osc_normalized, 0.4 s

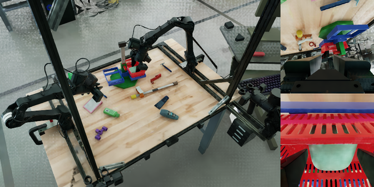R 171 -92 66, 8 40 -91, -99 17 -1, 66. L 60 208 156, 26 -82 -52, 96 17 21, 23. Camera -791 462 1036, 57 -36 -74, -53 -85 0

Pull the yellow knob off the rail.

[-0.013, -0.099, 0.201, 0.001, 0.000, -0.009, -0.81, -0.095, -0.352, -0.051, 0.152, 0.066, -0.080, 0.25]
